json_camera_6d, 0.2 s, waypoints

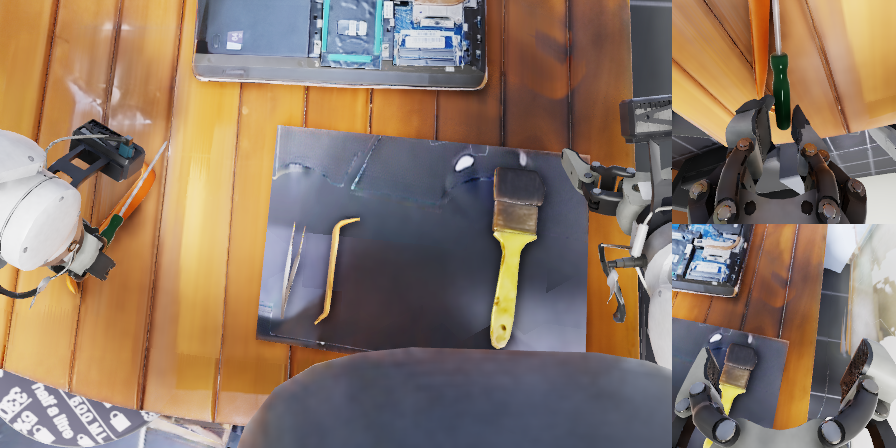R 293 -80 844, -7 -67 73, 99 -11 0, 121. L -265 38 898, -1 23 97, 86 49 -11, 15. Camera 953, 0 -23 -97
{"right": {"position": [0.293, -0.080, 0.844], "rotation": [-0.080, -0.730, -0.679, 0.994, -0.108, -0.001], "gripper": 0.121}, "left": {"position": [-0.265, 0.038, 0.898], "rotation": [0.503, -0.841, 0.199, 0.864, 0.492, -0.106], "gripper": 0.015}}

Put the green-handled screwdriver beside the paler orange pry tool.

{"right": {"position": [0.293, -0.080, 0.844], "rotation": [-0.080, -0.730, -0.679, 0.994, -0.108, -0.001], "gripper": 0.121}, "left": {"position": [-0.265, 0.039, 0.897], "rotation": [0.502, -0.841, 0.202, 0.865, 0.490, -0.110], "gripper": 0.000}}
